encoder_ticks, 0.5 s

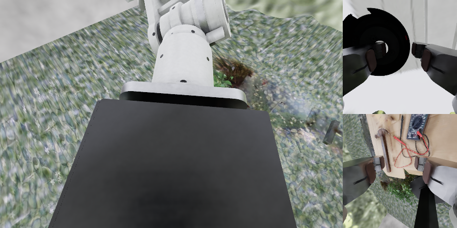R joints 66 58 99 92 -16 47 48, 519 -312 863, 35 30 -89, -68 -57 -46, 101. L joints 58 -31 53 -75 -26 133 104, -240 953 1336, -7 2 100, 86 -50 7, 89. Torso joints 27. Base. Head 95 62. Camera -4 64 1236, -4 47 -88, 100 9 0
2799,2713,3179,3096,1866,2578,2589,101,2713,1698,2653,1190,1756,3558,3230,89,27,0,0,2048,3130,2754

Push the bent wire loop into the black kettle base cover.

2799,2713,3179,3096,1866,2578,2589,101,2712,1698,2653,1190,1756,3558,3230,88,27,0,0,2048,3130,2753
